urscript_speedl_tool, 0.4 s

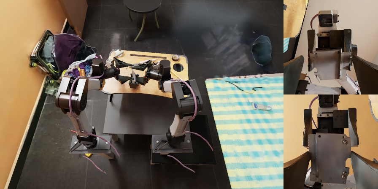R -30 723 518, -90 17 41, 1 92 -38, 71. L -56 733 537, 88 17 44, 0 -93 36, 86. Camera 892, 2 89 46, 100 -2 0

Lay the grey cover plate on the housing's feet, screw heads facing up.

speedl(in_tool([0.000, 0.000, 0.002, -0.10, 0.05, -0.10]), a=5) # right
rq_move(167) # right
speedl(in_tool([0.007, -0.006, -0.138, 0.01, -0.01, 0.00]), a=5) # left
rq_move(0) # left
